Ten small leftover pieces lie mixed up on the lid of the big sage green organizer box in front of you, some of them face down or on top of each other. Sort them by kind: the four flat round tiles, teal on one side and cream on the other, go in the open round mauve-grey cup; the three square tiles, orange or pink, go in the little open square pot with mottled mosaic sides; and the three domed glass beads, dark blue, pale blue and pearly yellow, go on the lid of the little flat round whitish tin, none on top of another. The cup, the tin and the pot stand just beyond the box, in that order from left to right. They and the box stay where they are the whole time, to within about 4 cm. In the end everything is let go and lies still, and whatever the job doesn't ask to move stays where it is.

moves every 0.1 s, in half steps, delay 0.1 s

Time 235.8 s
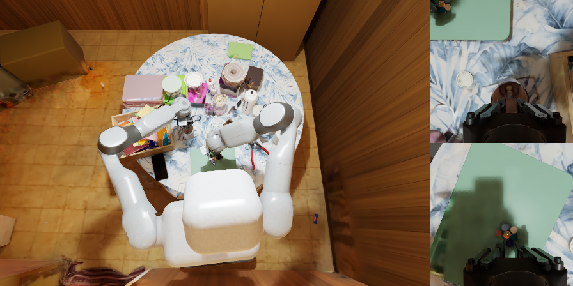C572 R500824335500600500452500588019e559678331 L457809374500600500401500489018e397703312

R502504502500500500491e474480496 L448464439
R504500506502500498493 L439484416
R502498504 L447490409
R502488504 L464496398
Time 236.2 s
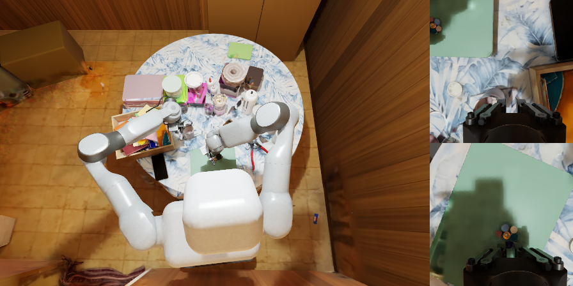C572 R500825334499600499452500588013e557676330 L447804363500600500401500489018e386698304

R502480504e490472491 L476498392
R500454506500500500506e493450482 L486500391
R497432512 L488500393
R492440526 L495500420
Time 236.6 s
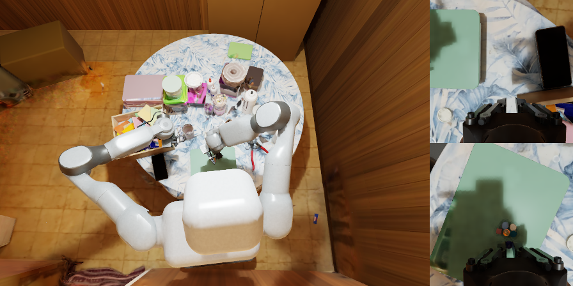C572 R500819335500600499452501588013e556671329 L441804342500600500401500489018e375697292

R488458531 L497500444
R493480522 L500498474
R493490510 L499500490
R498498500
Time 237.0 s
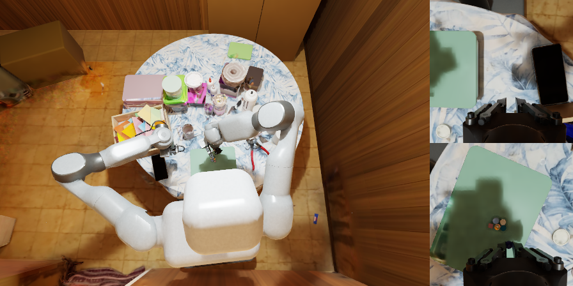C572 R499812339500600500452500588013e556665326 L441804333500600500401500490018e371697287

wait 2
R493504520500496500500
R488510539
R480522573500492500500
R474532593500488500500
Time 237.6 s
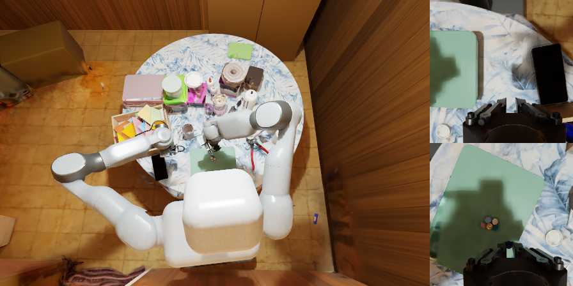C572 R496813345499600499449500586013e554667327 L441804333500600500401500490018e370697287

R473534611502490498500
R472536609500490498500e476578529
R477554587502492498500e490596529
R476572561500496502500
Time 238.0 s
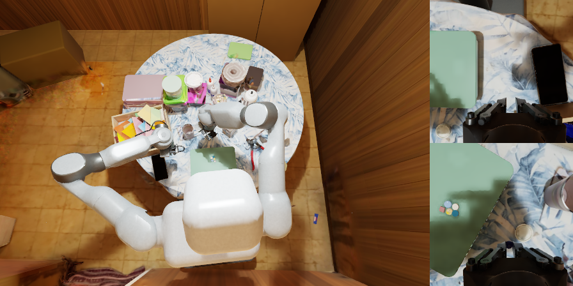C572 R491818366501600501442500581013e547677331 L441804333500600500401500490018e370697287

R489578521
R498572506e501576512
R500556494e517564509
R499542490
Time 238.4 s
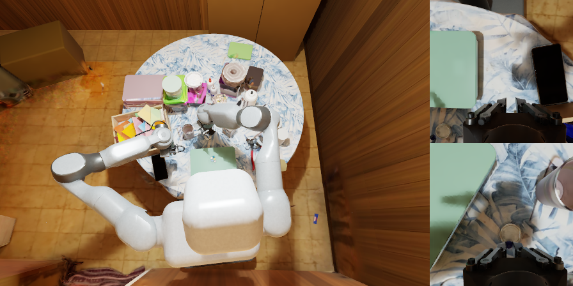C572 R489831372500600501440500580013e545692334 L441804333500600500401500490018e370697287

R500524496
R502514498
R500506500500500500514e522524501
R500506498500500500506e526528502
